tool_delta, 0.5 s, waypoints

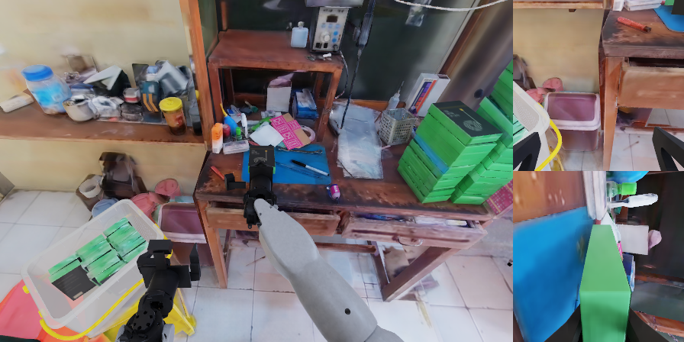R 22 572 552, 3 25 97, 1 -97 25, 25. L -193 603 293, -1 34 94, 100 0 1, 89. Base. Camera 629, 1 73 68, 100 -1 0

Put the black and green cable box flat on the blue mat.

R497484505519499501535 L500500500 B500500500
